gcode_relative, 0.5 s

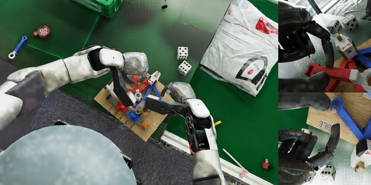R 432 -43 66, -20 32 -93, 85 53 0, 23, tips 91 100 104, 39 138 133, 15 103 70, -4 109 76, -20 104 68. L 443 80 86, 0 -3 -100, -61 80 -2, 9, tips 90 -113 94, 40 -130 128, 15 -102 70, -3 -112 70, -17 -107 70. Camera 141 -94 1157, 24 13 -96, 47 -88 0

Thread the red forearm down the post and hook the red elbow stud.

T1 G91 G1 X-1.5 Y2.0 Z-9.4 A0.0 B0.0 C0.0 S20.1
T2 G91 G1 X0.0 Y0.0 Z0.0 A0.0 B0.0 C0.0 S0.0
